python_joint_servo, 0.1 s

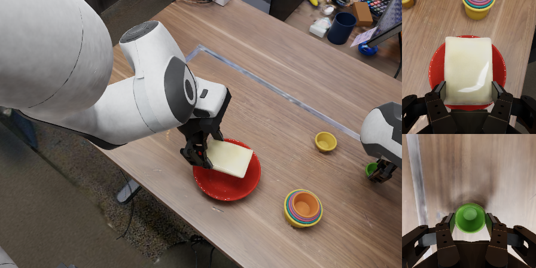R joints 5 44 7 -91 -7 135 60, 684 -119 39, 0 0 -100, -100 0 0, 47. L joints -3 -1 4 -150 -48 146 71, 437 210 117, 11 -41 -90, -96 -28 2, 63. Camera 139 20 782, 41 31 -86, 62 -79 1
right.servo_j([0.081, 0.768, 0.126, -1.591, -0.126, 2.353, 1.047])
right.gripper.move(0.047)
left.servo_j([-0.046, -0.017, 0.075, -2.623, -0.832, 2.547, 1.234])
left.gripper.move(0.063)

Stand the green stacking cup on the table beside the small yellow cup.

right.servo_j([0.079, 0.750, 0.129, -1.591, -0.122, 2.327, 1.044])
right.gripper.move(0.070)
left.gripper.move(0.045)
